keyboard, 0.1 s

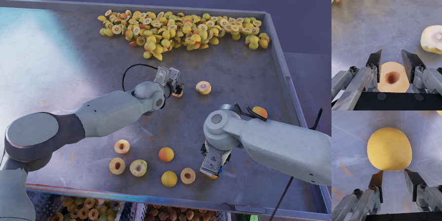R 168 755 350, 9 98 18, -90 0 43, 31. L 61 721 698, 39 56 73, 88 0 -47, 30. Camera 772, 0 80 61, 100 0 0

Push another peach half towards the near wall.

R> a3 s7 x1
